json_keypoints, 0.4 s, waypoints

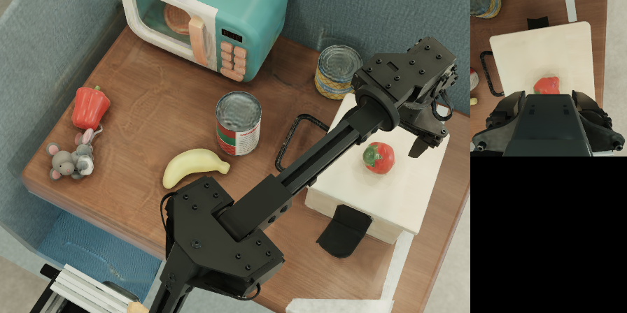R 376 -125 176, 0 -1 -100, -6 -100 1, 55. Camera -3 -127 843, 36 20 -91, 50 -87 0
{"arm": {"points": [376.7, -124.0, 295.9, 378.5, -87.9, 175.6, 373.7, -162.4, 176.3]}}

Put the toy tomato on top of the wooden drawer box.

{"done": true}
